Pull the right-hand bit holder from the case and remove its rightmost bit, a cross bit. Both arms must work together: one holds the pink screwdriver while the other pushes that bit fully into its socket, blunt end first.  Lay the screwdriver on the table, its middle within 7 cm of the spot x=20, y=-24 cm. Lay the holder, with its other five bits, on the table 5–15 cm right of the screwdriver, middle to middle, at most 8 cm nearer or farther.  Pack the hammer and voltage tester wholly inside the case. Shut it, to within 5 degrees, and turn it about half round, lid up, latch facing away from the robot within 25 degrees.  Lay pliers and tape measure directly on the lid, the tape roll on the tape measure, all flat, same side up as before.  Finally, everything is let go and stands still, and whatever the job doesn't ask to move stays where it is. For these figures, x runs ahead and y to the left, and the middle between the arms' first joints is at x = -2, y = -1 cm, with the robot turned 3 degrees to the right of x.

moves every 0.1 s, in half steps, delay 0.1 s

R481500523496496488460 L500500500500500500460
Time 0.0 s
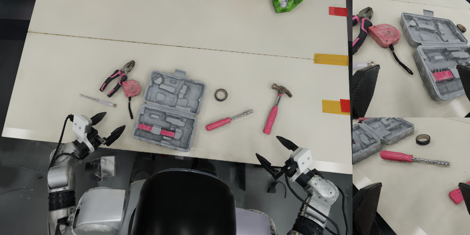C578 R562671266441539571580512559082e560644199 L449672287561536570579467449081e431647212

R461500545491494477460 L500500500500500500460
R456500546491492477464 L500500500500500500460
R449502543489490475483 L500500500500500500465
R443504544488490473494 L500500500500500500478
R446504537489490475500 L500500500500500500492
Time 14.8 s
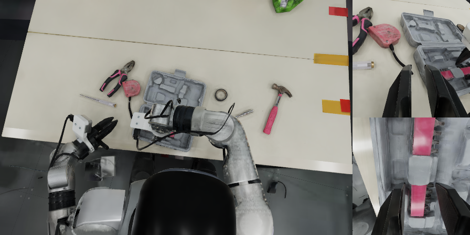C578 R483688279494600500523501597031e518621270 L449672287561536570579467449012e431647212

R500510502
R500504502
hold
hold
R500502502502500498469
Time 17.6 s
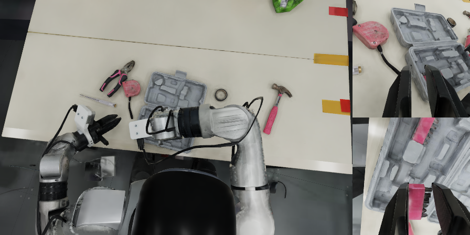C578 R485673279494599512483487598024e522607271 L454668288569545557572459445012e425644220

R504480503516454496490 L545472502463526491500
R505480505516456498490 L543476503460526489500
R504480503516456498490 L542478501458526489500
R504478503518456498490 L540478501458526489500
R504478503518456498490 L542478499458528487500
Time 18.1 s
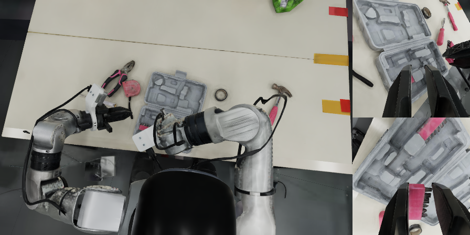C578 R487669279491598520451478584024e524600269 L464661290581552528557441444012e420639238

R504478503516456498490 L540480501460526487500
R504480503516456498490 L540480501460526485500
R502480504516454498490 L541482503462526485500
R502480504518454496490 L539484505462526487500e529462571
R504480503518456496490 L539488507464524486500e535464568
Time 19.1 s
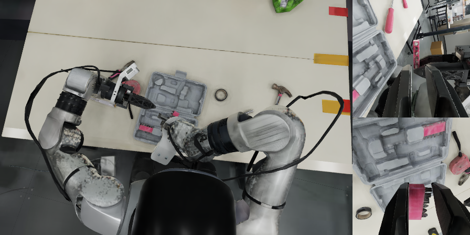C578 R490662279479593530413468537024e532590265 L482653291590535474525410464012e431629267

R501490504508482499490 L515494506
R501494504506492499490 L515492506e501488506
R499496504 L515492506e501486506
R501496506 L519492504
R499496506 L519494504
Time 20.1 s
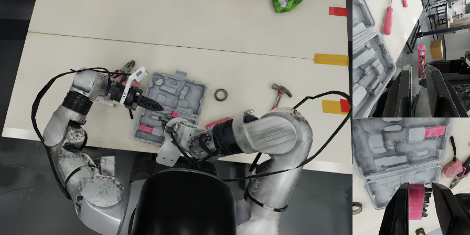C578 R490661279476592531409468527024e534589264 L487655290590535474525410464012e432630268

R499496506 L503490506
R499496506 L503488506
R499498504 L503490506
L502490504
L502492504
L502492504
L502494504
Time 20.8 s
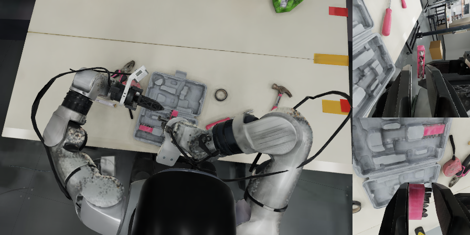C578 R490660280476592532409467527024e534589264 L487655291590534474524410464012e432630268

L502494504
L502494504
L502494504
L502494504
L501494504
L500496502
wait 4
L508500501
L514500500
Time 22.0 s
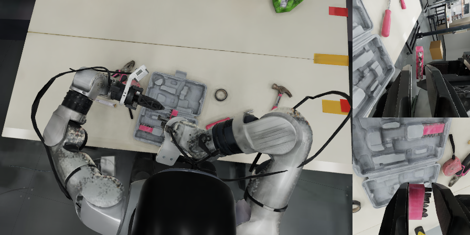C578 R490660280476592532409467527024e534589264 L487654291590534474524410463012e433630268

L518500498
L512498498
L510500497
L512504496
L513504494
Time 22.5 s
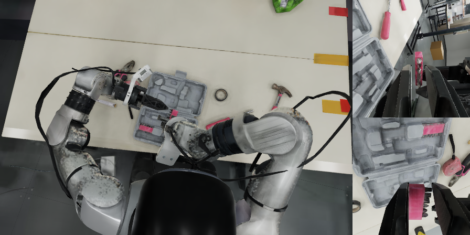C578 R490660280476592532409467527024e534589264 L490654291590535474524410463012e434630268

L513506494e498496502
L507504495e496492501
L504502498
hold
hold
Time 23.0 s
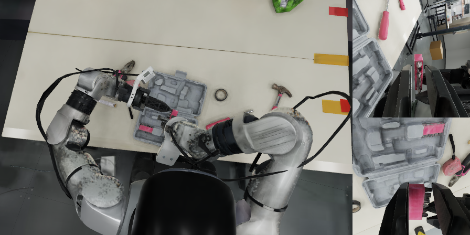C578 R490660280476592532409467527024e534589264 L492655290590534474524410464012e434630269

hold
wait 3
L504502498
L505502495
L503502496
L503502496
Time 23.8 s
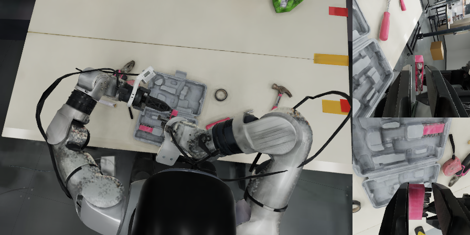C578 R490660280476592532409467527024e534589264 L492655290590535474524410463012e434630269

L501502496
L501502496
L501502496
hold
hold
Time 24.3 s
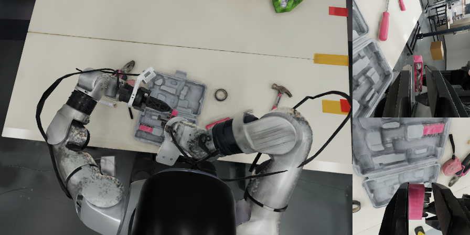C578 R490660280476592532409467527024e534589264 L492655290590535474524410463012e434630268

hold
hold
hold
hold
L500500500498500500488
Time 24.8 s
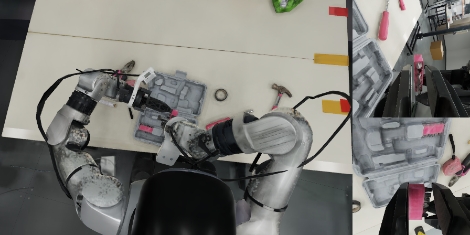C578 R490660280476592532409467527024e534589264 L492655290590534474524410463012e434631268

L500500500498500500488
hold
hold
hold
hold
hold
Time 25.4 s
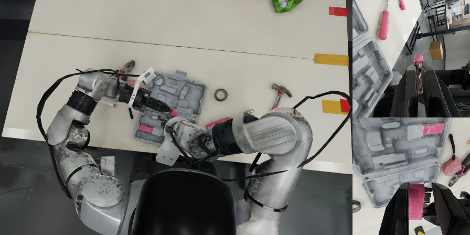C578 R490660280476592532409467527024e534589264 L492655290590534474524410464004e434631268

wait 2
R506502497 L496498502
R510504497 L492496503
R514504496 L488496504
R518506496 L485494506
R518508496 L488498504
R517508494 L492500503
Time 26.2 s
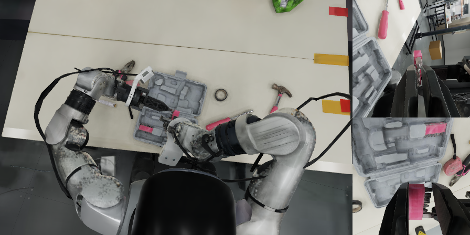C578 R492661280476591532410466527024e536589264 L491654290590534473523409464004e433630269

R539514489491500495490 L496502502
R562518484485502492490 L496504502
R580522480481508492490 L496502502
R582526475479512493490 L496502502
R584526475479514495490 L496502502e494488499
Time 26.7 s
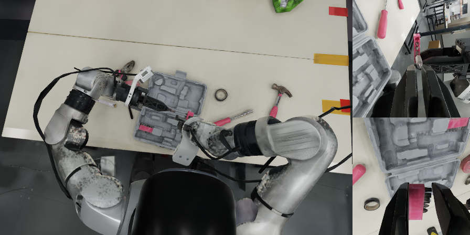C578 R503662279479594528410470533024e543588261 L490654290590533473523409465004e433629269

R558522478483508494490 L496502502e494488501
R557522476483514496490
R565524475484522498490
R568524479484524500490e559526470 L499502504
R569526475482526500490e558532466 L499500504
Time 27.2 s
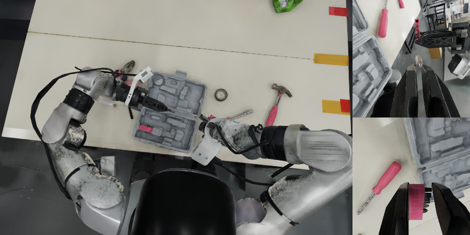C578 R518666277484596522417475549024e554590255 L490654290590534473523409464004e433628269

R572526479484530500490
R551518487490522497490
R550520483486524500490
R556522483486530502490e539534461
R568524481484540502490e544540452
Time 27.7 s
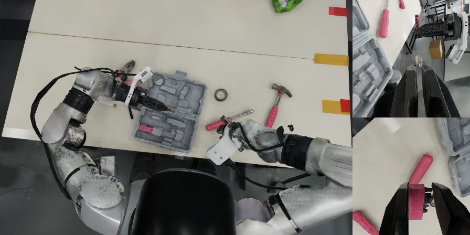C578 R531670274487598516430479568024e563594248 L490655290590534473524410464004e433628269

R563520486488538502490
R554514493490536501490
R555518489488540502490
R554522483486542504490e517522472
R552522483486544504490e515524472
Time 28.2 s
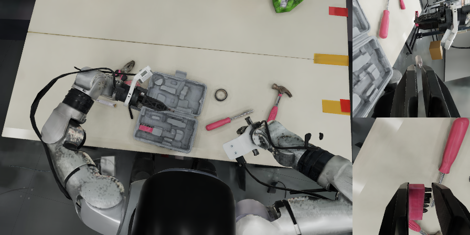C578 R545674272491599512455485588024e570600239 L490654290590534474524410464004e432628269

R547518490490542503490
R544512498492542503490
R544514494493544505490
R543516492493544505490
R543518490492544503490
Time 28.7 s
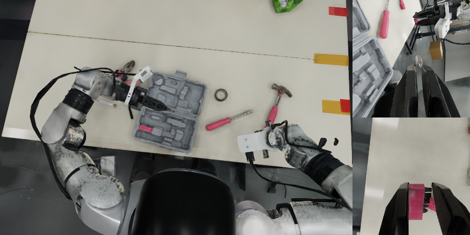C578 R557678270493599508487492599024e572603235 L490654290590534474524410464004e432628269

R543518490490546503490
R541518491490546503490
R539518491492546503490
R537518491494546503490
R537518493495544505490
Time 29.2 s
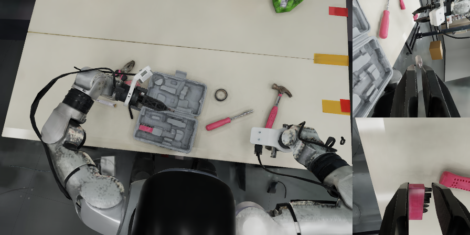C578 R567682269495600504521497598024e573605235 L490654290590534474524410464004e432628269

R522510497497530504490 Le496490501
R518508500497526504490 Le496490501
R516510498496526502490 L500504498
R520512495496528502490 L502506498
R512508498498520502490
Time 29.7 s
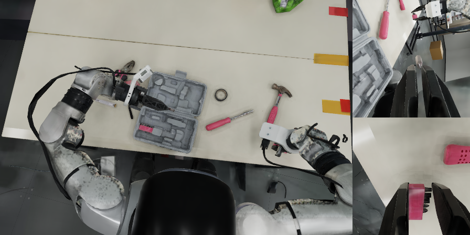C578 R574685268495600502544500590024e573607236 L490654290590534474524410463004e432626269

R504510499498512502490
R500512500498508502490
R500516500498508502490e502516502
R502516500500508502490e502516500
R501512506502506502490
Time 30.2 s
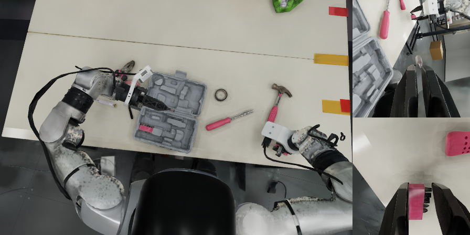C578 R576688267495600501552502586024e573608237 L490654290590534474524410464004e432627269

R499504508
R496504502
R494502499
R496502499
R494502499
R494502499
R496502497
R496502497
R494502497
R496502497
R496502497
R496502499
R496502499
R496502497
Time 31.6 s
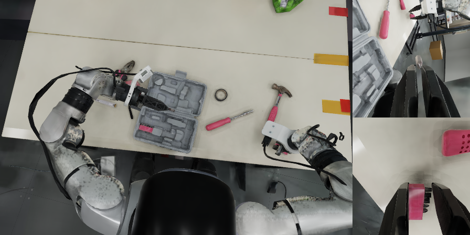C578 R576689268496600502553500585024e573610238 L490654290590534474524410464004e432627269

R494502497
R494502497
R494502497
R494502497
R494502497
R494502497
R494502497
R494502497
R494502497
R494502499
R496502499
hold
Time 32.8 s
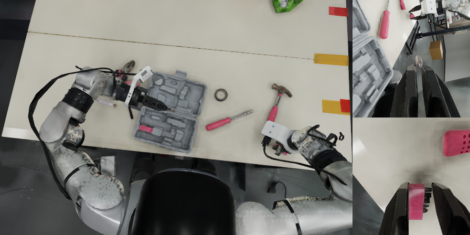C578 R576689268495600502553501585024e573610238 L490654290590534474524410464004e432627269

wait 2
R498506500
R498512500
R500512502
R504510503
R502510502
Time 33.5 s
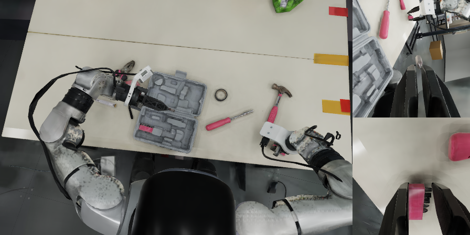C578 R575691267494600501553502585024e573611238 L490654290590534474524410464004e432627269

R502510502
R502506502
R500500500500500500490
R500500500
hold
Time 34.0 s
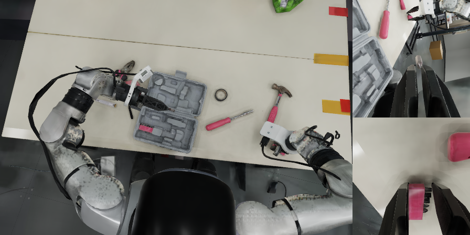C578 R575691268494600501554502584024e573611239 L490654290590534474524410464004e432627269

hold
hold
R500500500500500500514
R500500500500500500510
R500500500500500500506
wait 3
R502480500
R502458500
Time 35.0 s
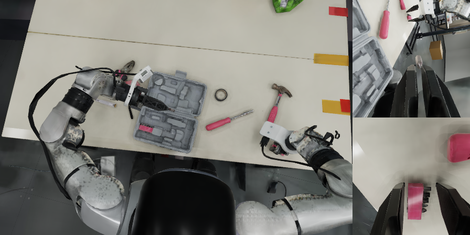C578 R575691268494600502554502584033e573611238 L490654290590534474524410464004e432627269

R501446496
R501446492
R499468492
R499488494
hold
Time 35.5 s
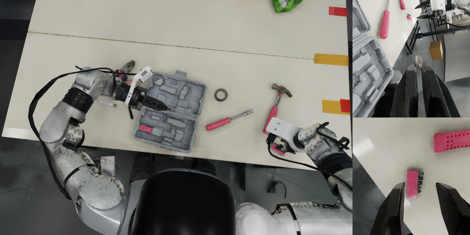C578 R576681268493600502555502584033e573606234 L490654290590534474524410464004e432627269

hold
hold
R500498502e500500498
R497498510504500499500e500502500
R495498521510502499500e500502502
R490498534514504498500e501504506
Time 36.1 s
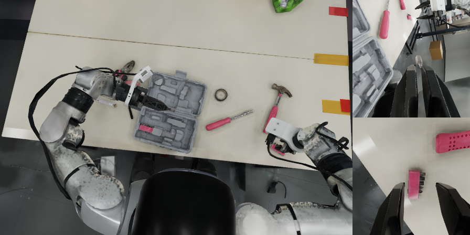C578 R575681268494600502554501584033e573607234 L490654290590534474524410464004e432627269

R486498544518506500500e499508508
R481496555520508501500e499510510
R476492564525510503500e500512512
R475488570529512502500e500514512
R473486572531514504500e499516510
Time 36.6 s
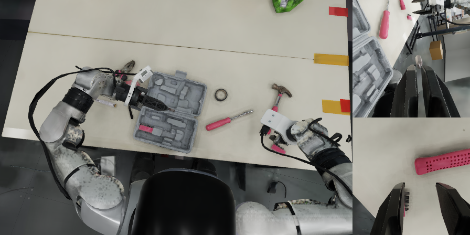C578 R572682278494599515558491581033e573609236 L490654290590534474524410464004e432627269

R469482573531516506500e499518510
R467480573531518508500e499520510
R467476571531520508500e499522510
R469474569532524510500e499524508
R472472564532526510500e499526506
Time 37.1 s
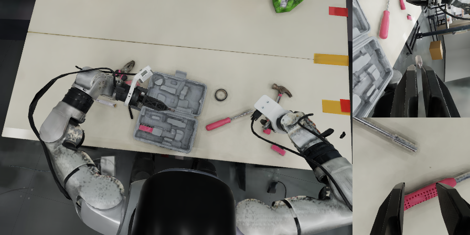C578 R566680291494593535569478569033e573614238 L490654290590534474524410464004e432627269

R475470558530528512500e500528502
R480468551528530513500e500528500
R486466544526532513500e500528498
R492468535522532513500e499530496
R499470526520532514500e499530492
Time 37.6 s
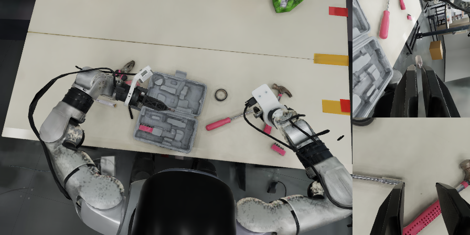C578 R561678300497586551584475547033e573621238 L490654290590534474524410464004e432627269

R507470521518534512500e499528490
R510468517516534512500e499526490
R513472510513532510500e498524488
R519474504511530509500e498522486
R520476499509528509500e498520486
